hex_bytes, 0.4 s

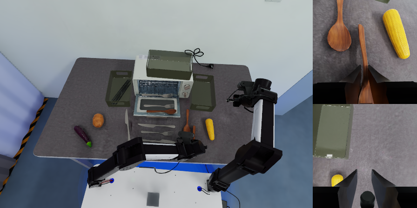R 447 731 463, 2 87 48, 100 0 -5, 24. L 232 913 308, 42 69 59, 91 -36 -23, 13. Camera 939, 2 85 52, 100 -2 0

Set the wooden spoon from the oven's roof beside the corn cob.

800800800800800800B9A78D8318558067EF806FFF
